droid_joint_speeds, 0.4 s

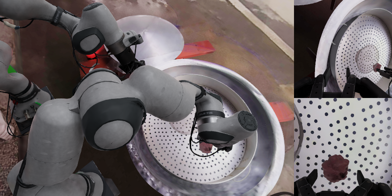R joints 16 40 -41 -108 36 134 -71, 579 -539 93, 0 0 -100, 43 -90 0, 89. L joints -33 3 -3 -129 -25 155 -46, 496 -87 285, 22 -39 -89, 45 -77 45, 41. Camera 227 -464 902, 31 37 -88, 77 -64 0

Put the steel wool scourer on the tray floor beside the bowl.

[0.25, -0.54, -0.30, -0.12, -0.49, -0.28, 0.25, 0.00, 0.00, 0.00, 0.00, 0.00, 0.00, 0.00, 0.00, 0.55]
